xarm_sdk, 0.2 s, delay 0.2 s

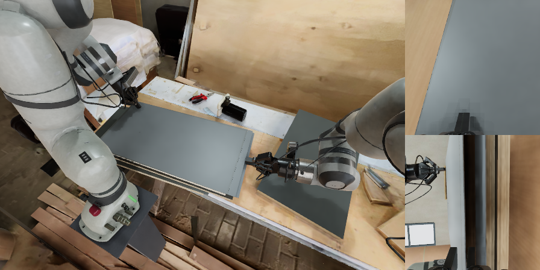R 332 7 100, -8 98 -21, 2 -21 -98, 13. L 398 612 114, 11 -40 -91, -96 -28 1, 0. Camera -123 -5 744, 59 28 -76, 43 -90 0
right.set_servo_cartesian([332.3, 7.1, 99.8, -101.9, -0.2, 4.6])
right.set_gripper_position(129)
left.set_servo_cartesian([397.7, 612.1, 114.1, 179.7, -24.4, -73.6])
left.set_gripper_position(0)

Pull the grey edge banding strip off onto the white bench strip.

right.set_servo_cartesian([331.2, 22.8, 95.5, -102.2, 0.0, 4.6])
right.set_gripper_position(125)
left.set_servo_cartesian([398.1, 610.4, 103.8, 179.7, -24.7, -73.7])
left.set_gripper_position(1)
